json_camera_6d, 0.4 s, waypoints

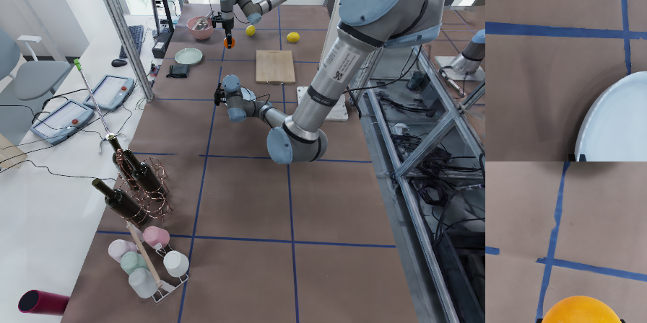R -89 -767 1636, 1 56 83, -12 -82 56, 66. L -30 -289 1385, 7 17 98, 12 -98 16, 4. Camera 1001, -1 -56 -83
{"right": {"position": [-0.089, -0.767, 1.636], "rotation": [-0.992, 0.108, -0.057, -0.122, -0.819, 0.561], "gripper": 0.066}, "left": {"position": [-0.030, -0.289, 1.385], "rotation": [-0.991, -0.106, 0.085, 0.118, -0.981, 0.157], "gripper": 0.004}}

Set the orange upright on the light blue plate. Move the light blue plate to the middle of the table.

{"right": {"position": [-0.089, -0.767, 1.636], "rotation": [-0.992, 0.108, -0.058, -0.122, -0.819, 0.561], "gripper": 0.026}, "left": {"position": [-0.030, -0.289, 1.385], "rotation": [-0.991, -0.105, 0.085, 0.118, -0.981, 0.157], "gripper": 0.021}}
